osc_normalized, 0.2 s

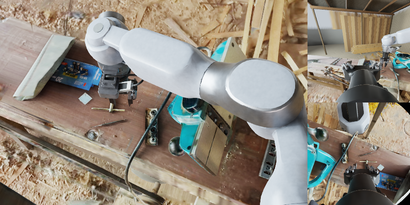R 575 18 31, -1 0 -100, 14 99 0, 38. L 420 330 258, 93 -26 -25, -26 -96 0, 90. Camera 121 -26 941, 44 -4 -90, -10 -100 0

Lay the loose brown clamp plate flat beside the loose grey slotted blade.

[-0.033, -0.061, -0.009, -0.001, 0.008, 0.007, 0.09, 0.000, 0.000, 0.000, 0.000, 0.000, 0.000, -1.00]
